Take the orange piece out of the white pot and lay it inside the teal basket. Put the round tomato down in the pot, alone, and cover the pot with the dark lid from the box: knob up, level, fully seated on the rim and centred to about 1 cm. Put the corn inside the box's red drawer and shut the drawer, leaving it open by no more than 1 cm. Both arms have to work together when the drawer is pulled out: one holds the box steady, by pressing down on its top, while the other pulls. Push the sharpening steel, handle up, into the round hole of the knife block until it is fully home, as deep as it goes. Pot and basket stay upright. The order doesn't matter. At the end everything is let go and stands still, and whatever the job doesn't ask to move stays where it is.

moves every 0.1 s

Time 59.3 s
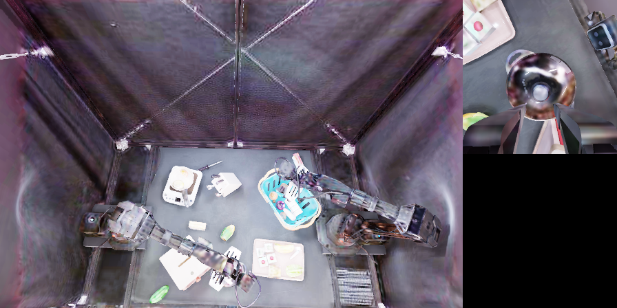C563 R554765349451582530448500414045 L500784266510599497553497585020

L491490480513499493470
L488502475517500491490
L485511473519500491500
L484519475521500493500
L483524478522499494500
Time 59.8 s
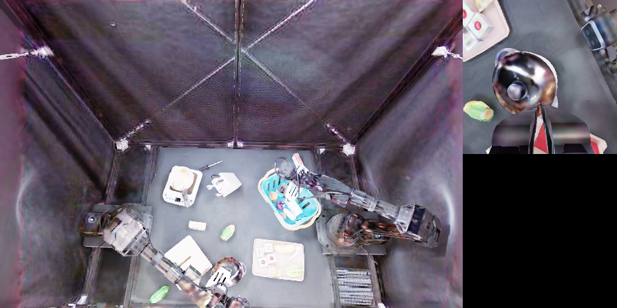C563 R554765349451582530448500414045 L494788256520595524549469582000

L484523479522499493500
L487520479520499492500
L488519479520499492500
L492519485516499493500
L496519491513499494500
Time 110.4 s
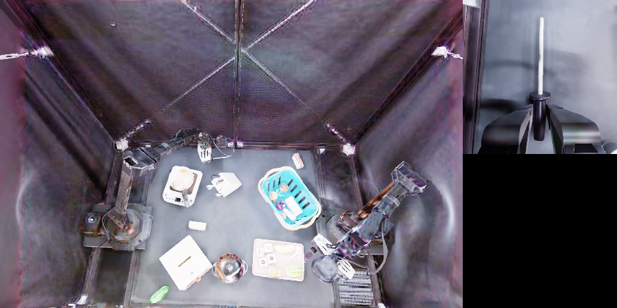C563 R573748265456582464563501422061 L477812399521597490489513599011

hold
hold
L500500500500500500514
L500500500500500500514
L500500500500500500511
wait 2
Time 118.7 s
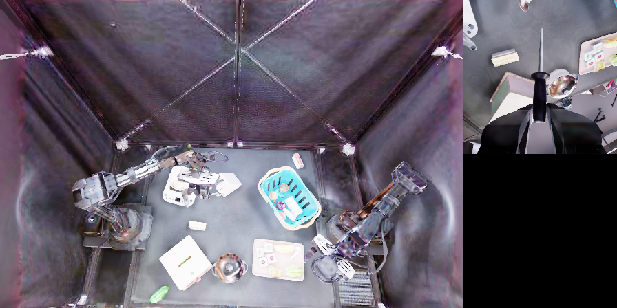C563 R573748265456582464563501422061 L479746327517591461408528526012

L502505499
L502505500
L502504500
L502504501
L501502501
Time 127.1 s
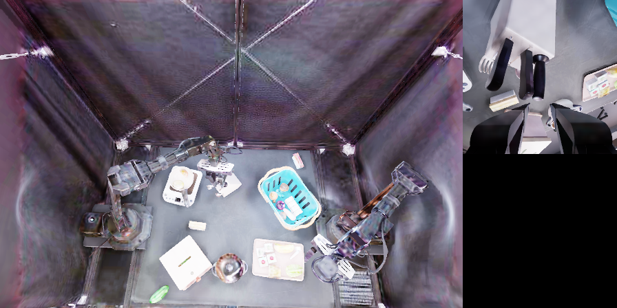C563 R573748265455582464563501423061 L492770347515589456409530529023

L493483499
L493479500
L496483500501499499477
L499488501501499499477
L501491502501499498489
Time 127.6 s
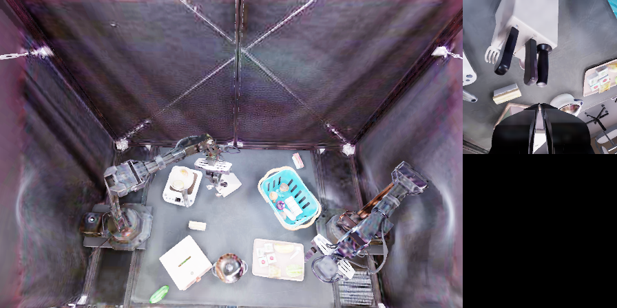C563 R573748265455582464563501423061 L489766346514588455409529529000

L501492502
L501493502
L501493501
L502496502
L503500502
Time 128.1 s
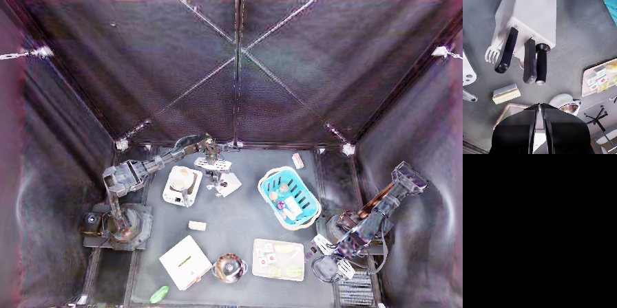C563 R573748265455582464563501423061 L489765347515589456409530529000

L505505503
L506509504
L505510503
L504512503
L504511503
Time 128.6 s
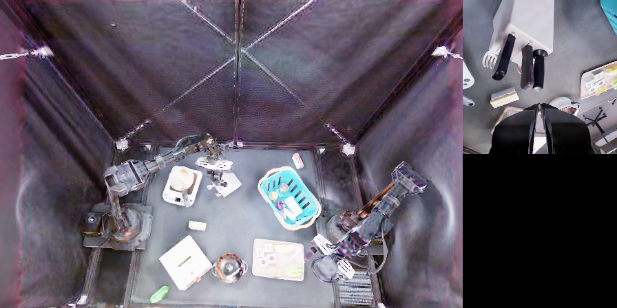C563 R573748265455582464563501423061 L491766348516589457409530529000

L504513503
L504511503
L504511503
L504511503
L502509502
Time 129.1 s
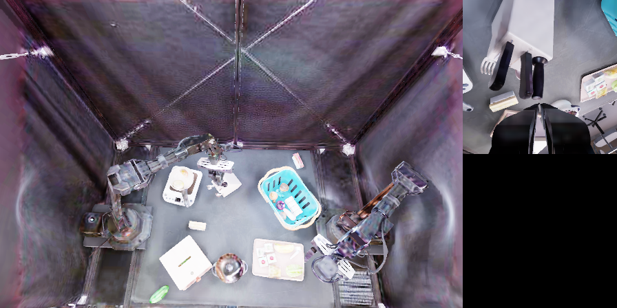C563 R573748265455582464563501423061 L492769349516589457409530528000

L502507501
L501506501
L501506501
L501506501
L501504501
L500503500
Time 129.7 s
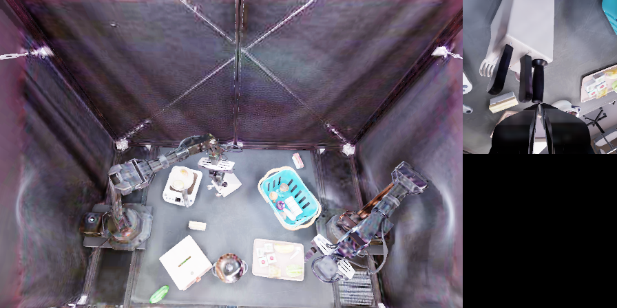C563 R573748265455582464563501423061 L493770349516588456409530529000

L500502501
L500502501
L500502500
L500502500
L499502501
L499502501
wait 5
L496492501
L493481502
L481470498500500500540
L470461492500500500540
L466464486501500499540
L467475484500500499532
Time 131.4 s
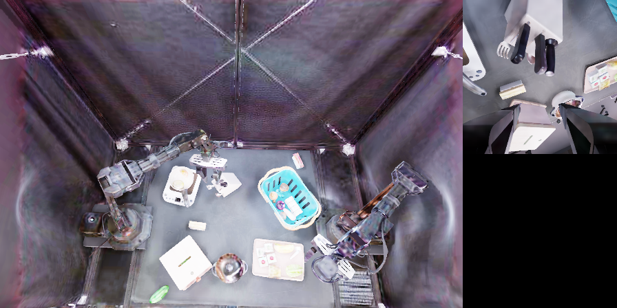C563 R573748265455582464563501423061 L484761348515589457409529529049

L473484485500500500519
L477487487499500500508
L481489488
L486491490
L488492491
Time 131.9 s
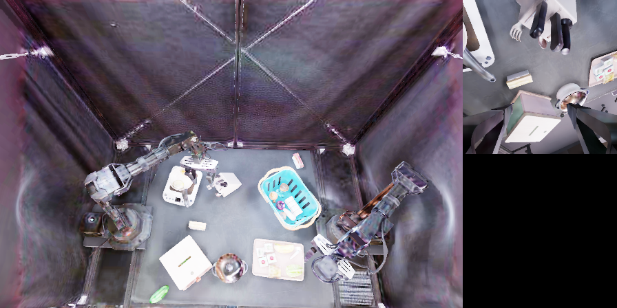C563 R573748265455582464563501423061 L477758345515589457409529529061

L489493491
L489492492
L489492492
L489492492
L489493492
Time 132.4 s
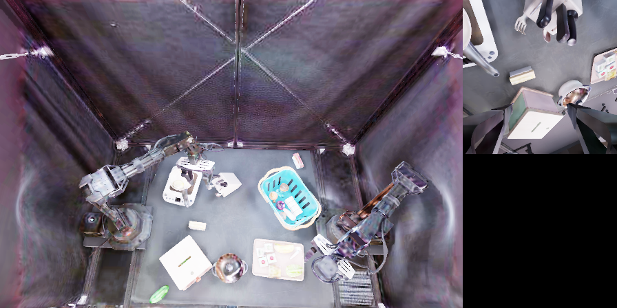C563 R573748265455582464563501423061 L473757343515589457409529529061

L492494493
L494495495
L496496495
L496496495
L496496495
L496496495
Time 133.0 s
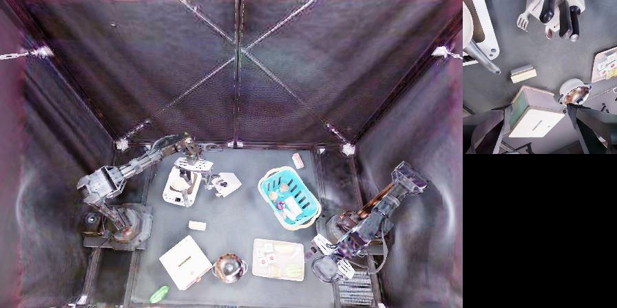C563 R573748265455582464563501423061 L472756342515589456409529529061

L498496496
L499498498
hold
hold
hold
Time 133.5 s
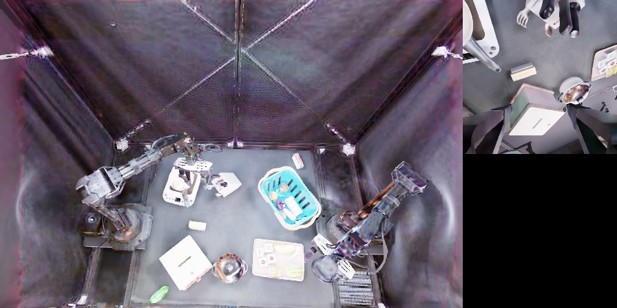C563 R573748265455582464563501423061 L471755342515589456409530529061

hold
hold
hold
hold
hold
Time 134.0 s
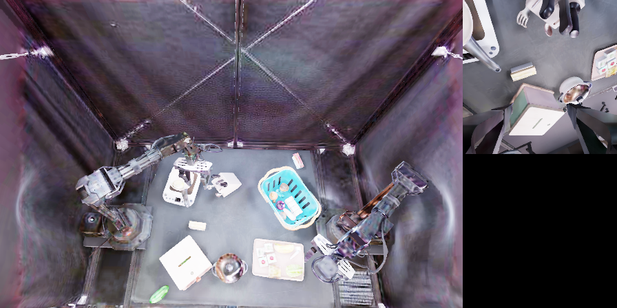C563 R573748265455582464563501423061 L471755342515589456409530529061

hold
hold
hold
hold
hold
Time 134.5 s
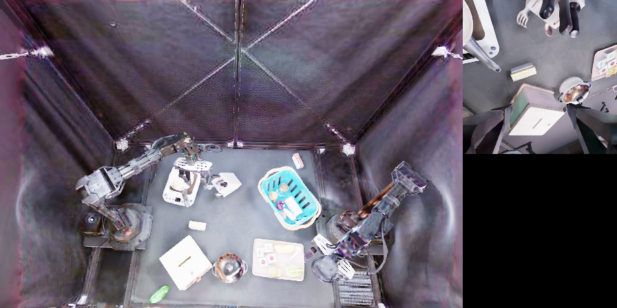C563 R573748265455582464563501423062 L471755342515589456409530529061

done
